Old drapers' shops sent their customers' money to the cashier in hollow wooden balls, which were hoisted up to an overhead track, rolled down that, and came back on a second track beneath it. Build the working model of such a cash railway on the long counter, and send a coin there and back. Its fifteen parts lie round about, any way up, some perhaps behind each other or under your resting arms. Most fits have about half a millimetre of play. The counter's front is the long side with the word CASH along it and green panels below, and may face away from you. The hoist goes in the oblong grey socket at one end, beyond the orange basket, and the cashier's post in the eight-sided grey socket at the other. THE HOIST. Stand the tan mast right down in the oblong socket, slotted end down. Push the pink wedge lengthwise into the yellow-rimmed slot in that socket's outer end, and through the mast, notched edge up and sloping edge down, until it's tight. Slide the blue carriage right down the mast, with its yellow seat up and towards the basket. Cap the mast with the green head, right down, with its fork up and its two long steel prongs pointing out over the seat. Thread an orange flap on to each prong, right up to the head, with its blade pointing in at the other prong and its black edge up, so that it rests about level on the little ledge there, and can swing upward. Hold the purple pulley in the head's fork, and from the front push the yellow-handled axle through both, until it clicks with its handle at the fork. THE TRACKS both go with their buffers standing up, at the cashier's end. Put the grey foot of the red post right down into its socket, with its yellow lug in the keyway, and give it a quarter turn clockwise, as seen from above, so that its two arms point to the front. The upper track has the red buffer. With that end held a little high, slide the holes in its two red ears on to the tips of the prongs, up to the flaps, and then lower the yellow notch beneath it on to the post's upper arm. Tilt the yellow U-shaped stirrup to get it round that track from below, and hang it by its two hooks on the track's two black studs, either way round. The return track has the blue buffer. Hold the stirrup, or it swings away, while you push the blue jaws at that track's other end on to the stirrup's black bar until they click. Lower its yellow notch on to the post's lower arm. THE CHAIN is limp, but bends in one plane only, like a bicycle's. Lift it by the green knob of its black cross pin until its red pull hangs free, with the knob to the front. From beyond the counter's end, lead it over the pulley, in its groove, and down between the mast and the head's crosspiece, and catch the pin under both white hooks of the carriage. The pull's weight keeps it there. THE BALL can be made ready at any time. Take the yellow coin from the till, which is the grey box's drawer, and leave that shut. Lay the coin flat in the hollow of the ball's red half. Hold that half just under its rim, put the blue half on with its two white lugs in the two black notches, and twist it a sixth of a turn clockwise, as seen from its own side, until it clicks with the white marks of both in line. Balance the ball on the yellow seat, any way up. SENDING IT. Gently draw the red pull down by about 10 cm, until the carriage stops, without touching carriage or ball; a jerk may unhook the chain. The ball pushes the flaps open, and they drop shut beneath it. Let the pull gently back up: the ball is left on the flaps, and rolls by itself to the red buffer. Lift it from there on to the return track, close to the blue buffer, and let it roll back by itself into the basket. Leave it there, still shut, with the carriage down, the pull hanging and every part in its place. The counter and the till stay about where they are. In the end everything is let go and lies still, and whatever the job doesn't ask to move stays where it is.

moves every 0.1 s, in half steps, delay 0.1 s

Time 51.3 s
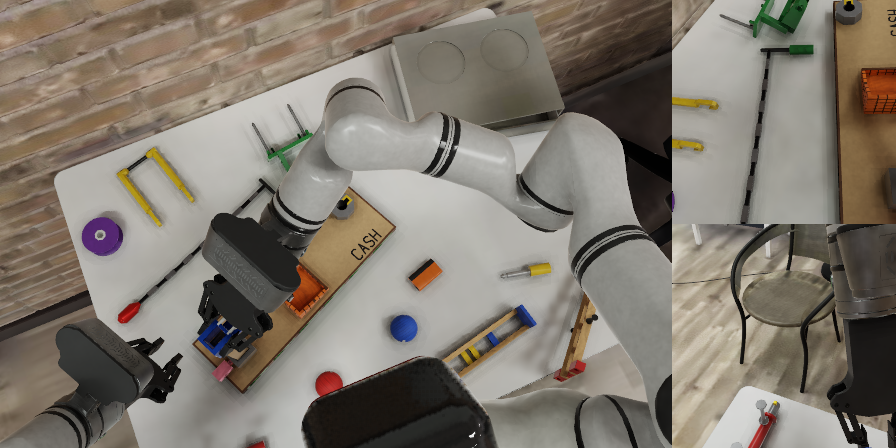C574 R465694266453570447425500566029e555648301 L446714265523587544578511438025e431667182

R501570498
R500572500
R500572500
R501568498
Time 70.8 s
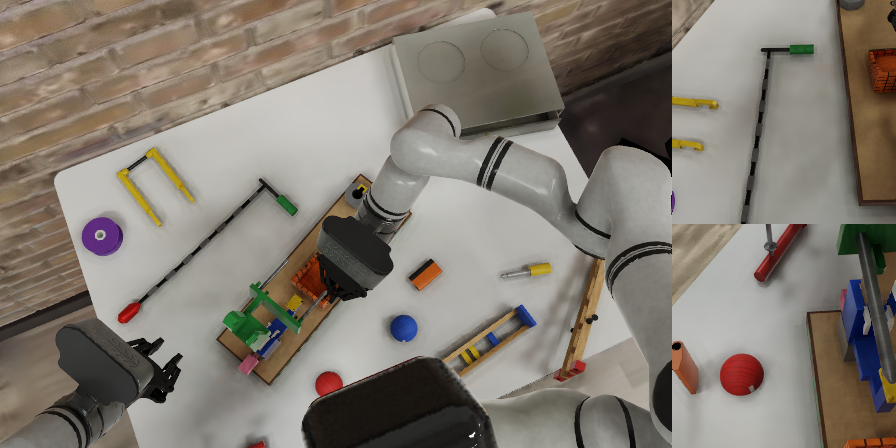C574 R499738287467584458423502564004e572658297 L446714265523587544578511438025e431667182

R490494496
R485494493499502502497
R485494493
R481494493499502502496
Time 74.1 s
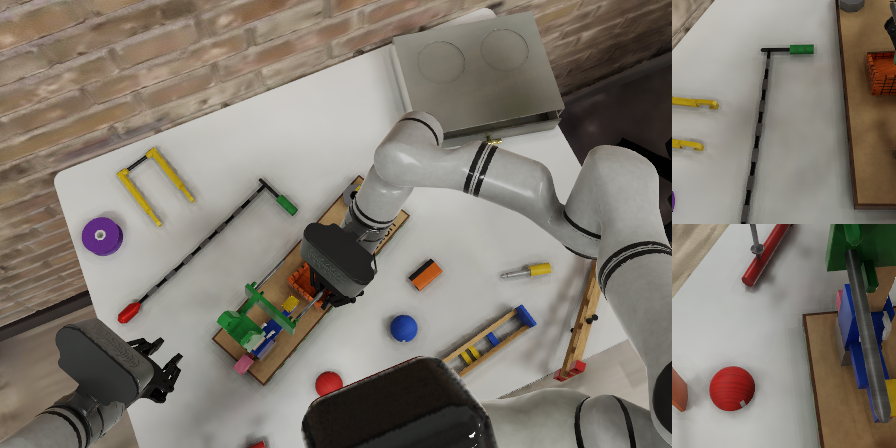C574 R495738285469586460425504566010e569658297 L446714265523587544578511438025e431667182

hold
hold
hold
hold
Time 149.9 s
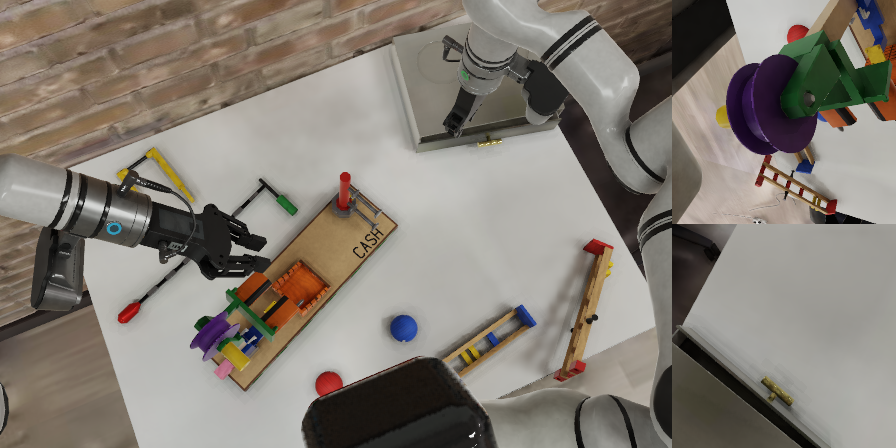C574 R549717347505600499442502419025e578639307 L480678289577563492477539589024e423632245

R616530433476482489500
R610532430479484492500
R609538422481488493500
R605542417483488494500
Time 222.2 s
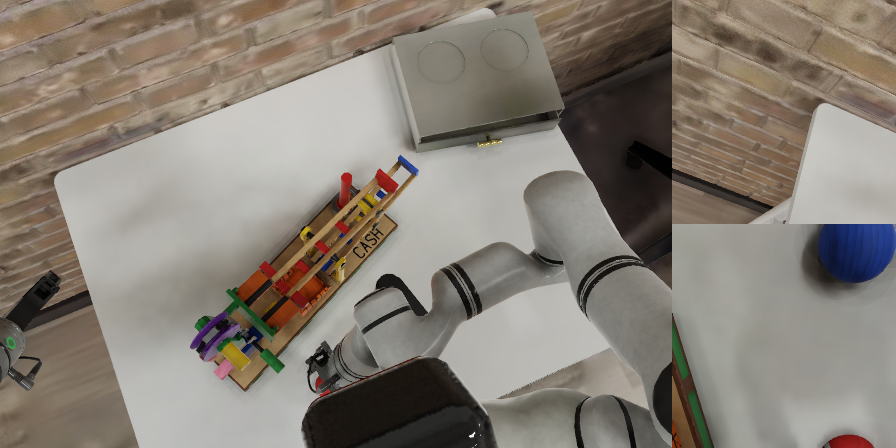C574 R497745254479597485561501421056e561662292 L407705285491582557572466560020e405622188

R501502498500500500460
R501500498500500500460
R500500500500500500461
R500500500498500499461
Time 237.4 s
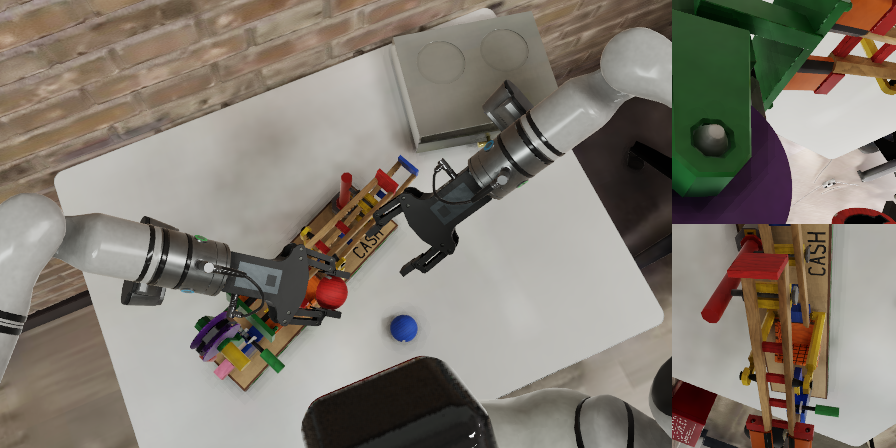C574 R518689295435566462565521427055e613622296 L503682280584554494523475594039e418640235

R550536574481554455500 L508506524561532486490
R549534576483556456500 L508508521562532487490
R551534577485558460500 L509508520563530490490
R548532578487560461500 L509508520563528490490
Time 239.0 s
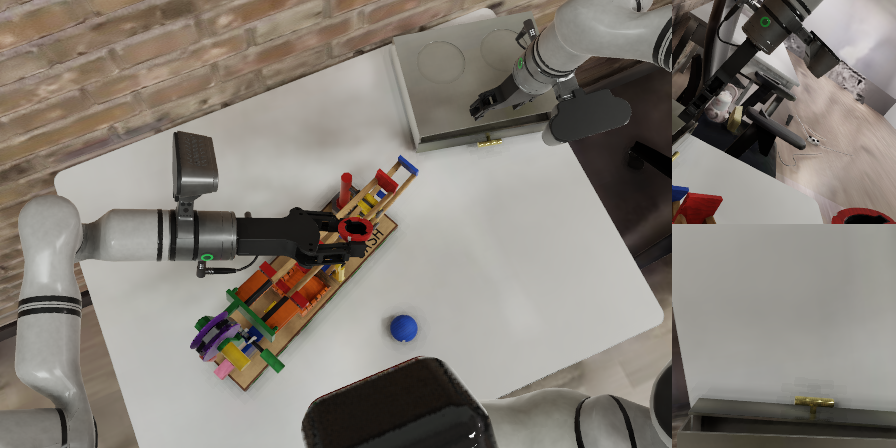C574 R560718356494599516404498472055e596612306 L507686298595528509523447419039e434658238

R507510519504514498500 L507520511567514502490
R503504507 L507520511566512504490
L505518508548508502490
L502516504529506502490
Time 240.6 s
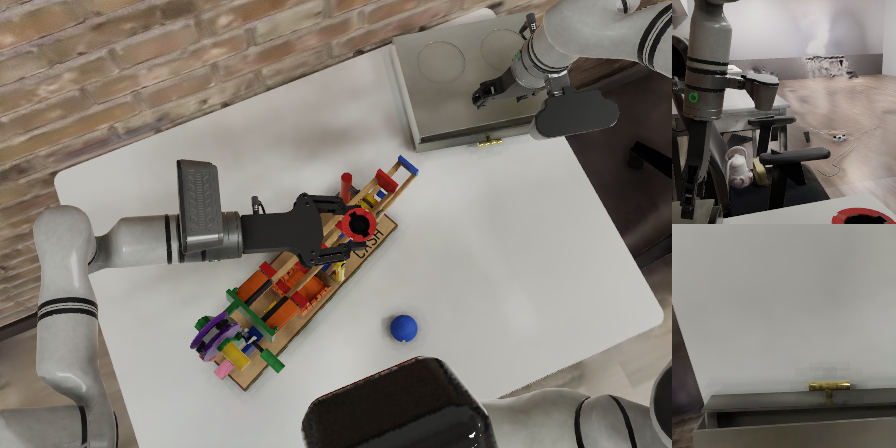C574 R562719360497598519402501481055e594614307 L508690301596523514514502401039e437660239

L502504497
L499506497
L499508497
L499508497
L499506497
L501506498
L501506498
L499506497
L499506497
L499506497
L501506498
L501506498
L501504498
L501504498
R502516489494500498500 L500504500
R503530481488500497500 L500504500
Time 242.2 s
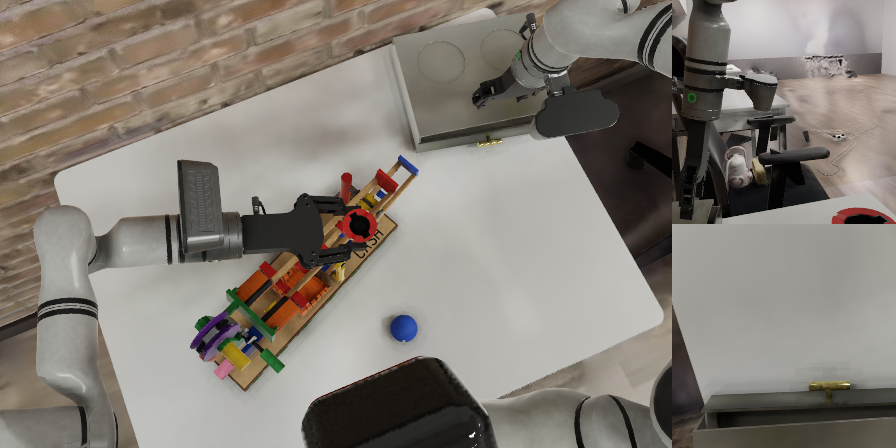C574 R562720360497598518402501481055e593615307 L508690301596523513513502401039e437660239

R502552463479500496500 L501504498
R500566455473500495500 L501504498
R495560464481500497500 L501504498
R489548476490500501500 L501504498
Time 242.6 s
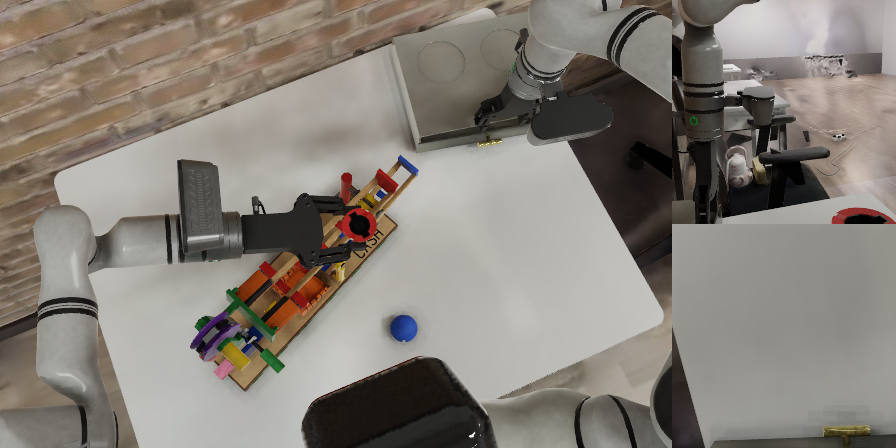C574 R564730354501600505402502481055e587623309 L508690301596523513513502401039e437660239

R496540491 L501504498
R498540496 L501504498
R497538498
R497538498
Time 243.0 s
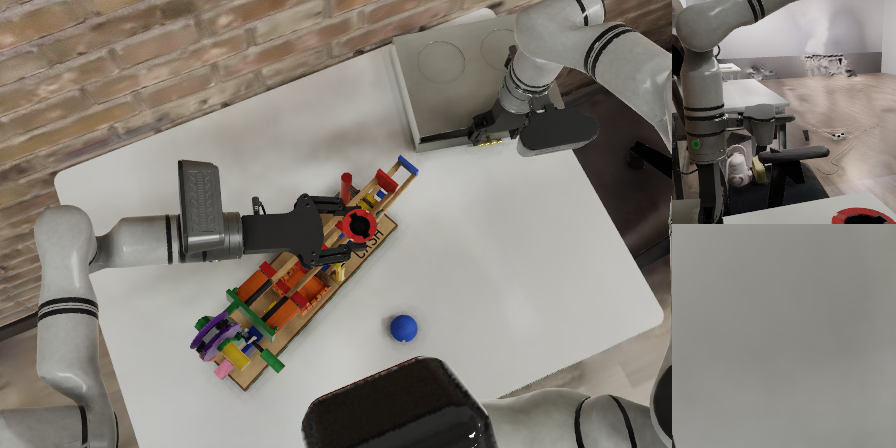C574 R563739352501600502402502481055e583630309 L508690301596524513513502401039e438660239

R498534499
R497530498
R497516498499500502460
R495506497499500502460
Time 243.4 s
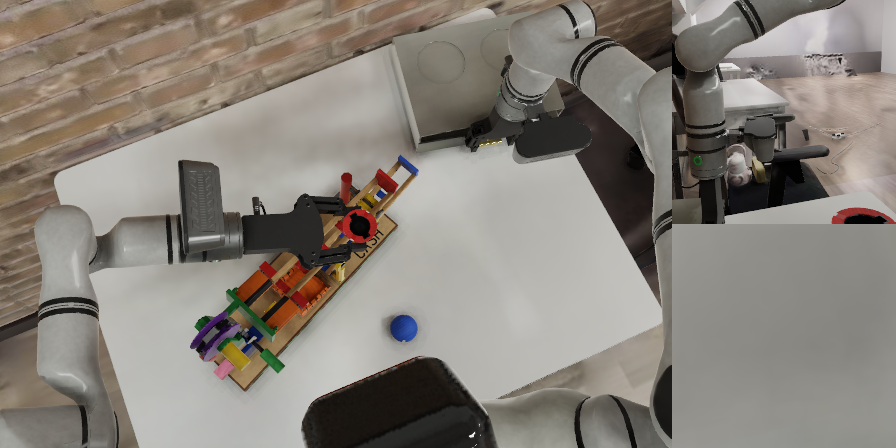C574 R564744352502600502402502481049e580635308 L508690301596524513513502401039e438660239

R496500500499502502460
R500500500500500500462
R500500500500500500462
R500500500500500500462
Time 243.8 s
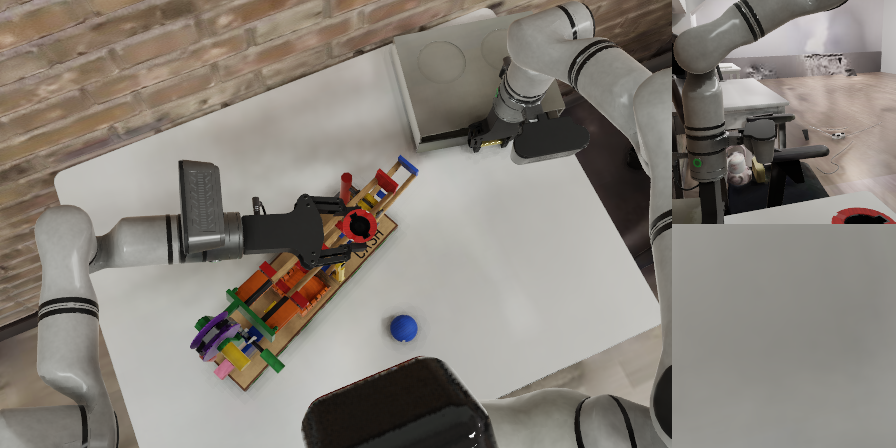C574 R563744352501600501402501481039e580635308 L508690301596524513513502401039e438660239

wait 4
R502500489
R506500480
R509500475
R511500476
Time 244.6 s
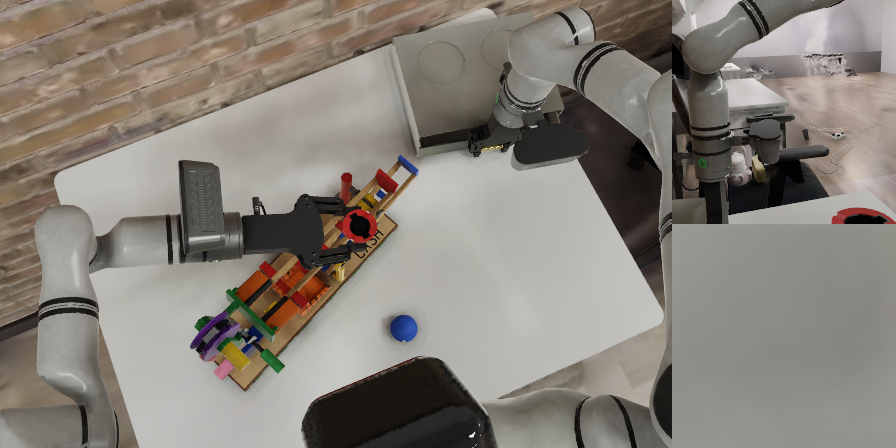C574 R563744350501600501402501481039e583633308 L508690301596524513513502401039e438660239

R511500476
R511500476
R511500476
R511500476e531498491
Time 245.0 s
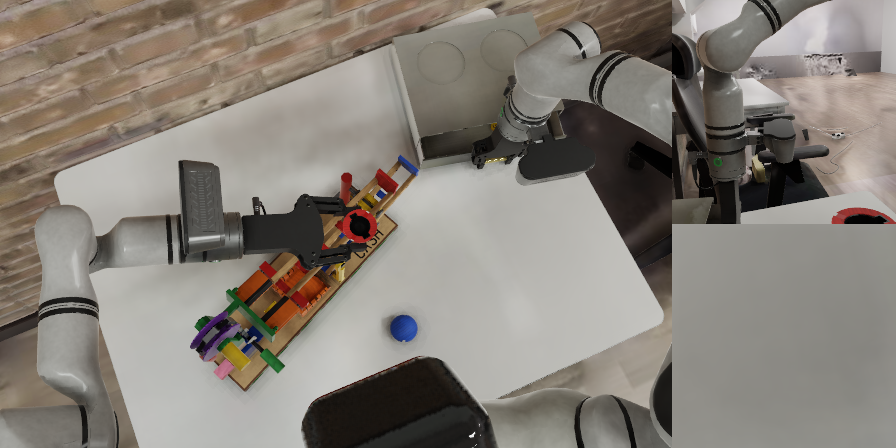C574 R565744344501600501402501481039e589631307 L508690301596524513513502401039e438660239

R509500475e531502489
R510500473
R510500473
R509500475
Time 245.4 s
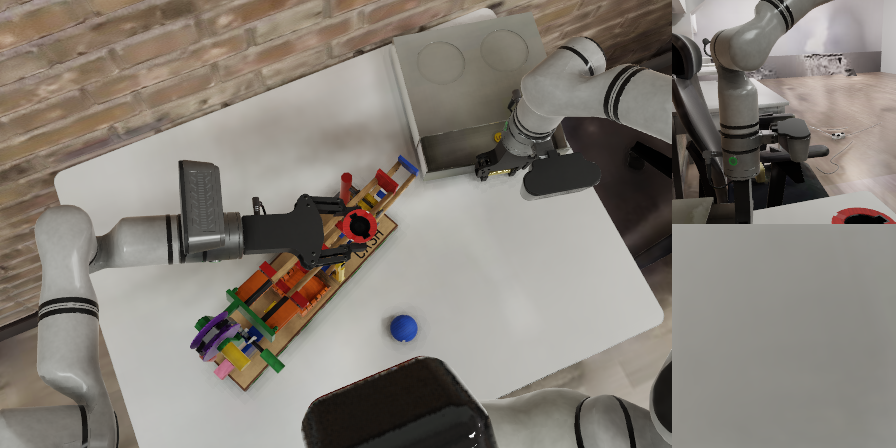C574 R566744339501600501402501481039e594630306 L508690301596524513513502401039e438660239

R509500478
R507500481
R508500484
R505500492
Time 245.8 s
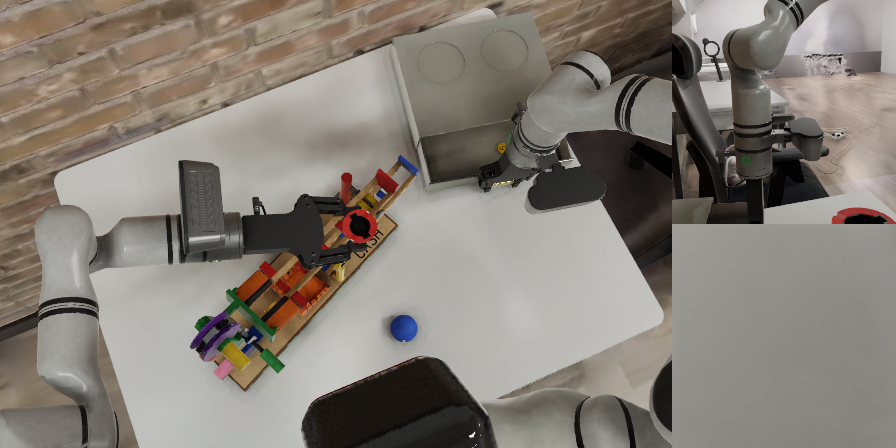C574 R567744335501600501402501481039e597628305 L508690301596524513513502401039e438660239

R505500492e514506492
R506500487e515506491
R508502484
R506500487
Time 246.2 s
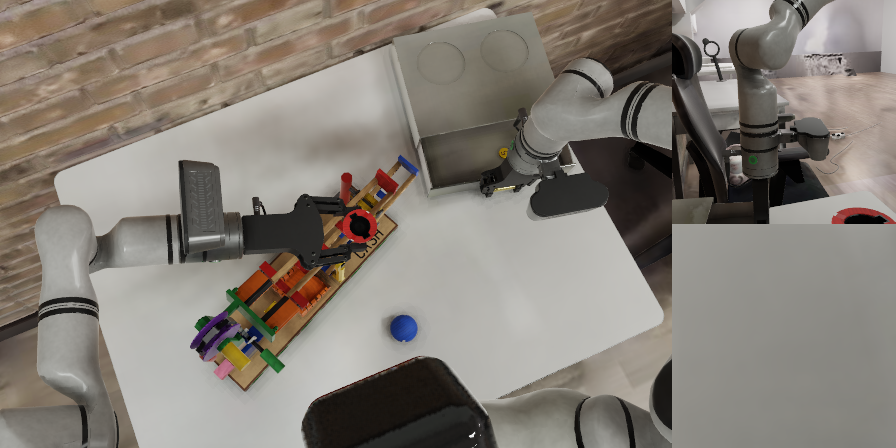C574 R567744333501600501402501481039e599629304 L508690301596524513513502401039e438660239

R504500493
R504500498
hold
hold
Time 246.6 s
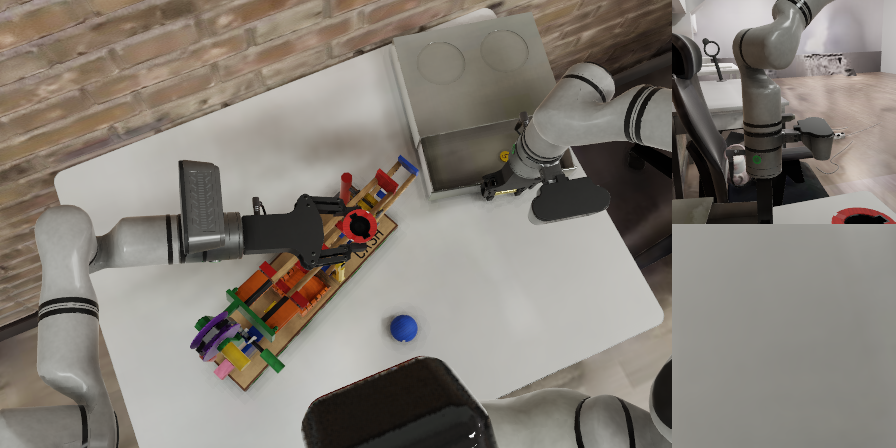C574 R568744331501600501402501481039e599628304 L508690301596524513513502401039e438660239

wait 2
R503502499500500500514
R503502499500500500510
R501500498500500500508
R496498502
R496500502
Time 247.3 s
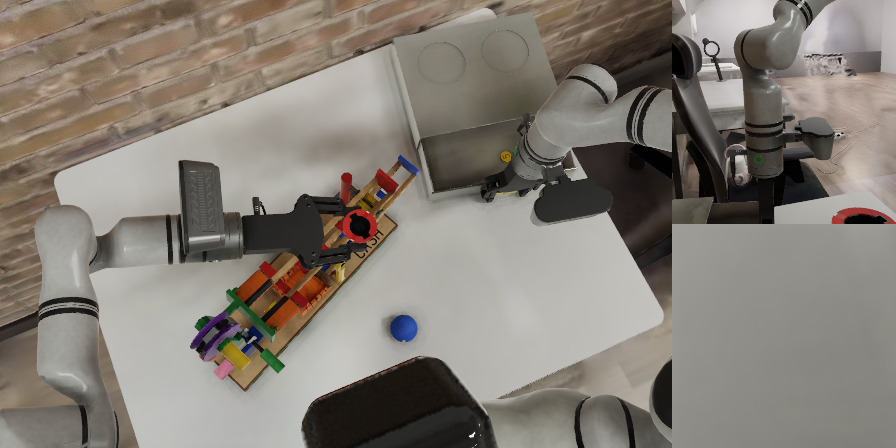C574 R569745331501600501402501481048e600628303 L508690301596524513513502401039e438660239

R496500502
R498486489
R498474477
R504464474
R506458475
R506454502
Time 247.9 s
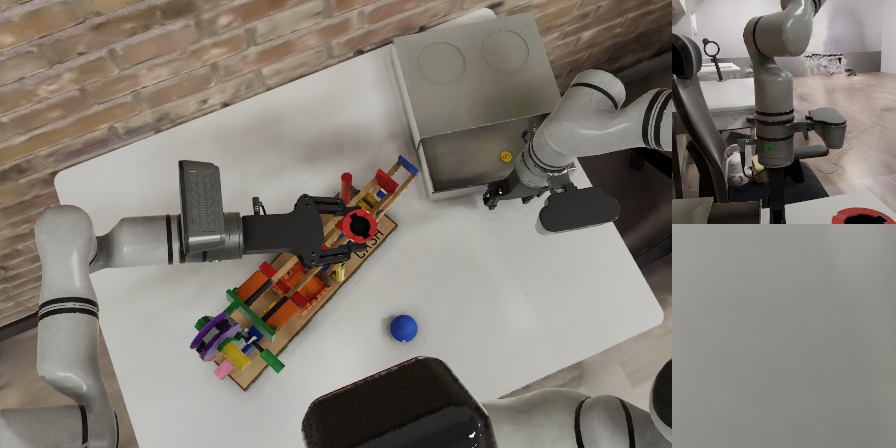C574 R568739326501600501402501481048e603623303 L508690301596524513513502401039e438660239

R504452531
R496454566502504501479
R494460584499504502479
R489476588498504503486
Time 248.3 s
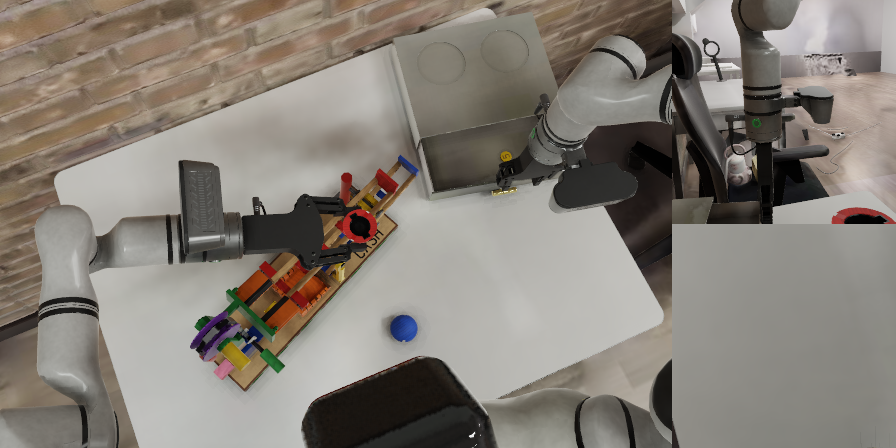C574 R571730334502600501402502482036e602619303 L508690301596524513513502401039e438660239

R487490580498504503500
R486494560
R484494544
R484498521
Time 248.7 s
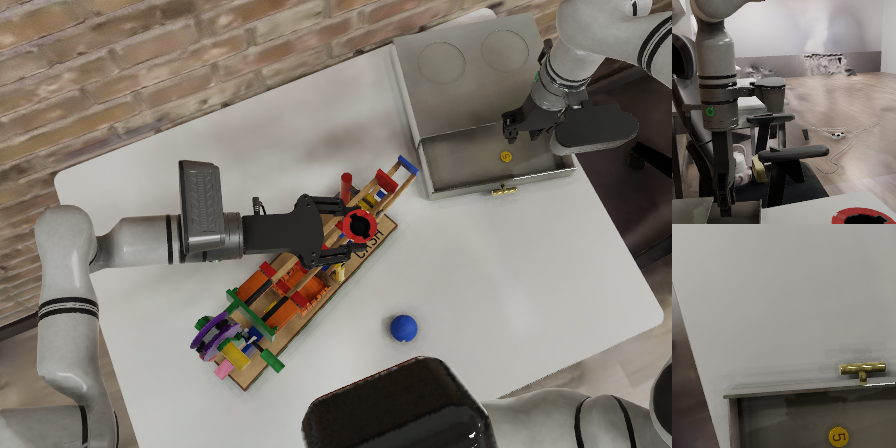C574 R572727350501600500401501484028e594622307 L508690301596524513513502401039e438660239

R486500503
R489500498
R493498500
R494498501
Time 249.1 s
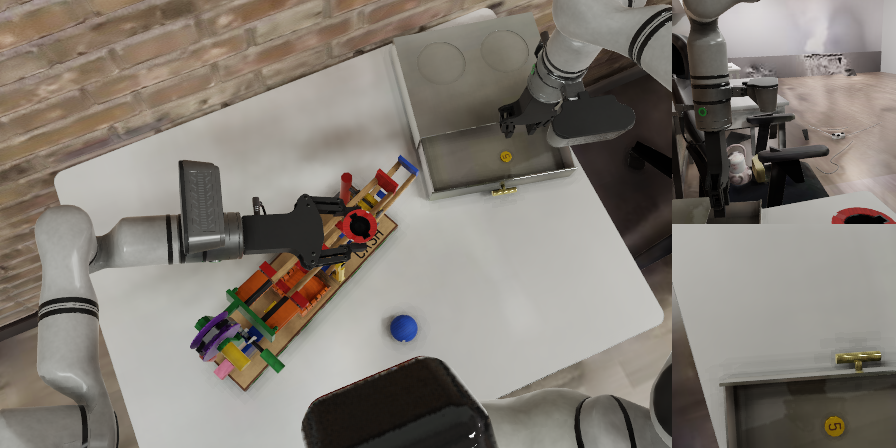C574 R571727351501600500401501484028e592624307 L508690301596524513513502401039e438660239

R493498503
R493498503
R492500502
R491500499
R491500499
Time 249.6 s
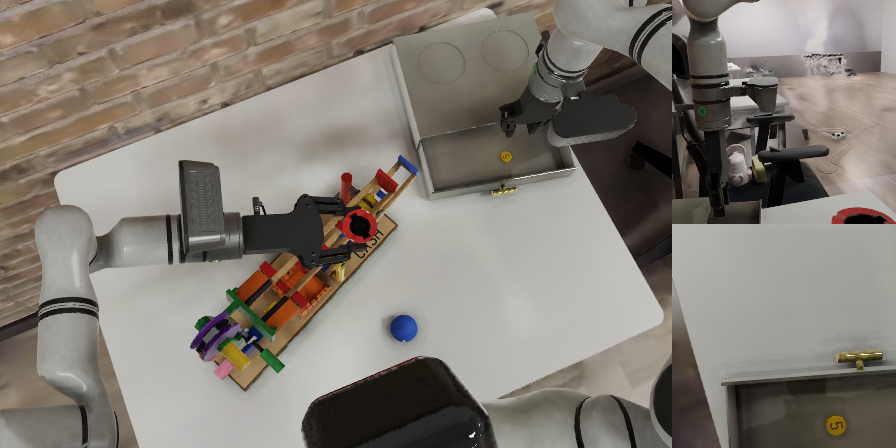C574 R571727351501600500401501484028e592624307 L508690301596524513513502401039e438660239

R492498502
R493498503
R493498503
R493498503
R492498502
R493498500
R493500500
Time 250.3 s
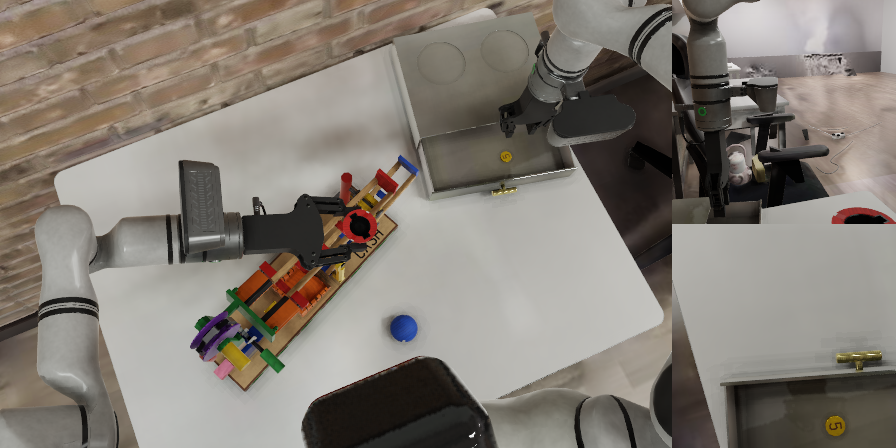C574 R571727351501600500401501484028e592624307 L508690301596524513513502401039e438660239

R493498503e500510500
R493500503
R497502498
R496502500
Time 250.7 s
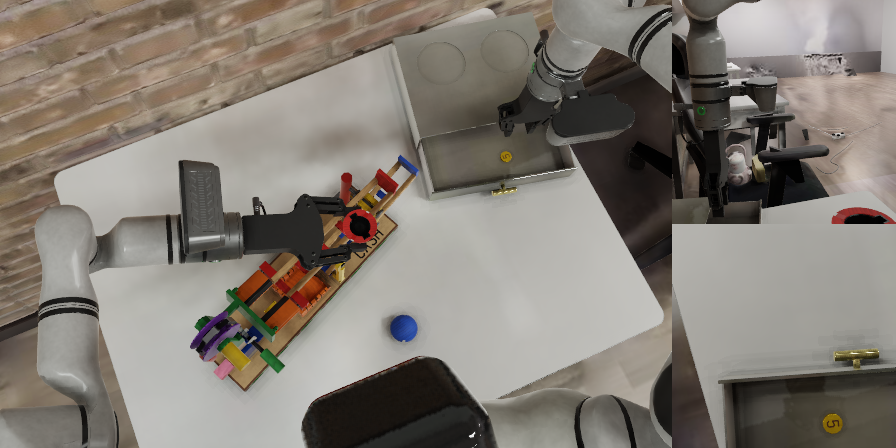C574 R570727351501600500401501484028e592625307 L508690301596524513513502401039e438660239

R494500501
R493498500
R493498500
R494500501
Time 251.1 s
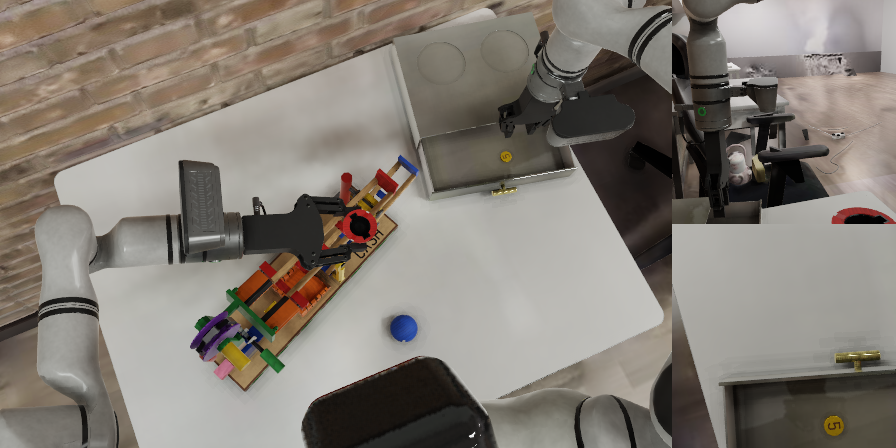C574 R570727351501600500401501484028e592625307 L508690301596524513513502401039e438660239

R494500501
R494498501
R494498501
R494498501
R494500501
R494500501
R494500501
R495514497499502502500
R495530492
R492552486
R494566480
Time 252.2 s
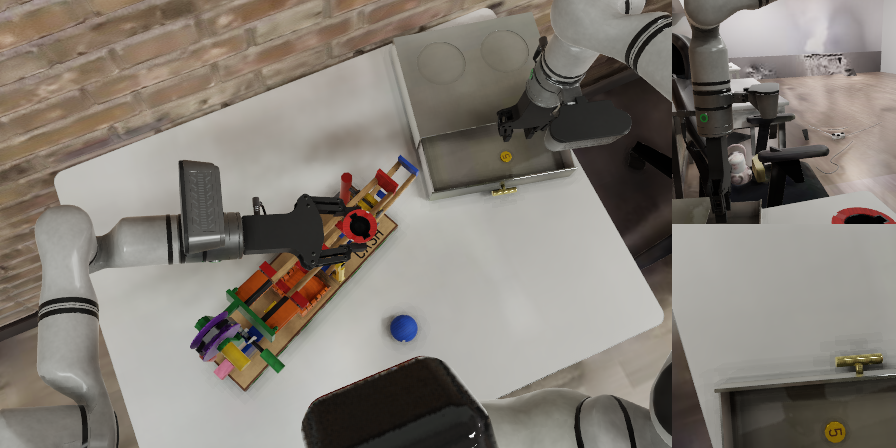C574 R570733350500600500401500485028e592628307 L508690301596524513513502401039e438660239

R494558484
R494542491
R493532500
R494530498
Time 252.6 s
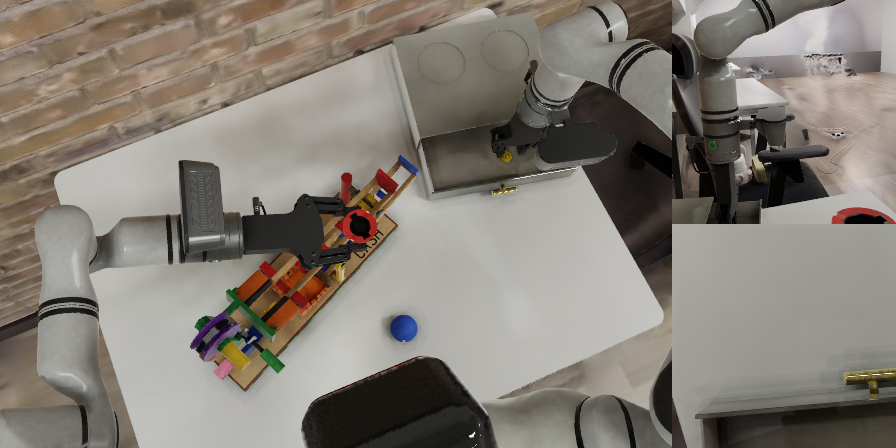C574 R570741348501600499401500485028e591633306 L508690301596524513513502401039e438660239

R494520498
R494512498
R494506501
R494502501
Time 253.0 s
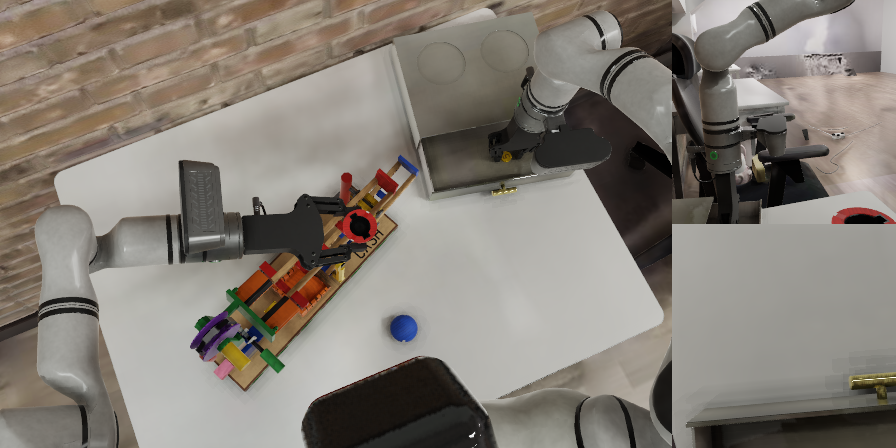C574 R570745348500600499401500485028e589636306 L508690301596524513513502401039e438660239

R494500501
R494500501
R494500501
R496500502
R496500502
R494500501
R494500501
R494500501
R494500501
R494500501
R494500501
R494500501
R496500500
R496500500
hold
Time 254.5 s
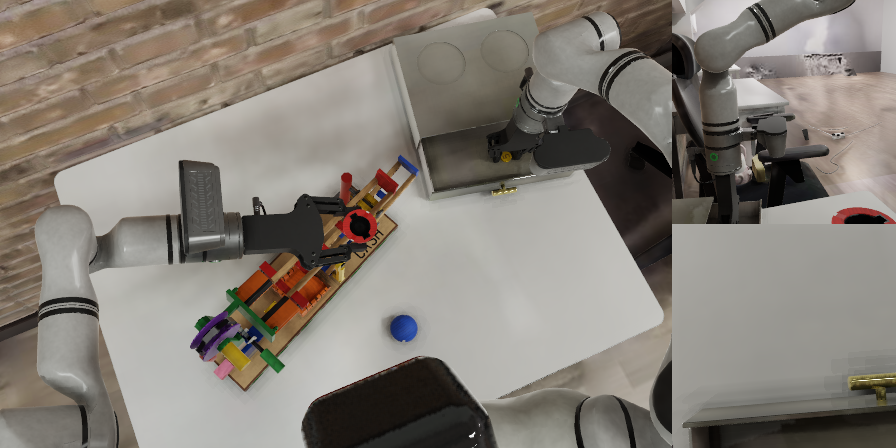C574 R570745348500600499401500485028e589636306 L508690301596524513513502401039e438660239

hold
hold
R501502503
R502504501
R500506500
